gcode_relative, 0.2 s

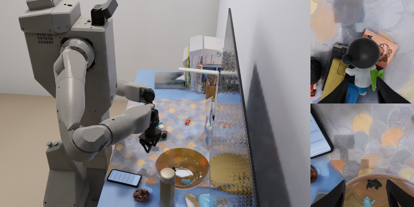R 355 -237 138, 1 0 -100, 51 86 0, 55. L 327 8 46, 5 -31 -95, -99 -14 -1, 38. Camera 497 -1544 1304, -7 82 -56, 100 9 0

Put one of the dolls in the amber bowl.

T1 G91 G1 X0.0 Y0.0 Z0.0 A0.0 B0.0 C0.0 S55.8
T2 G91 G1 X2.1 Y1.1 Z-5.1 A0.4 B-0.2 C0.3 S39.0
